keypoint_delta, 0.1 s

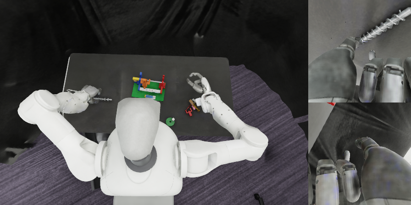R 234 1061 490, -85 22 47, -52 -31 -80, 28, tips -39 -81 196, -36 -114 195, -17 -77 100, 3 -78 93, 23 -84 83. L -361 1193 407, -1 100 2, 7 -2 100, 32, tips -46 74 198, -43 115 198, -20 75 101, 1 77 96, 18 80 85. Camera 1240, 1 95 30, 100 -1 0

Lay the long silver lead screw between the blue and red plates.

R503499501502502503498498496t500499500i500501500 L498500499501500504500500495t500500500i500500500r500500500l500500500
